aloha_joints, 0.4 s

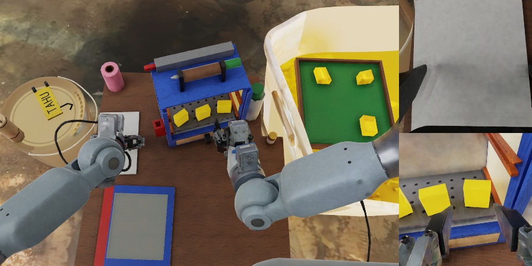R joints -160 -73 79 111 95 32 74, 507 23 115, 87 19 -46, 22 -98 0, 48. L joints 43 -29 18 -106 -92 31 -49, 491 328 9, 53 11 -84, 4 -99 -10, 101. Camera 94 79 969, 40 1 -92, 4 -100 0
[0.745, -0.506, 0.316, -1.845, -1.600, 0.547, -0.858, 1.00, -2.796, -1.267, 1.380, 1.933, 1.656, 0.564, 1.286, 0.47]

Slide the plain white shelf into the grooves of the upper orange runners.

[0.766, -0.400, 0.334, -1.840, -1.599, 0.499, -0.761, 1.00, -2.590, -0.978, 1.242, 2.212, 1.567, 0.464, 1.046, 0.56]
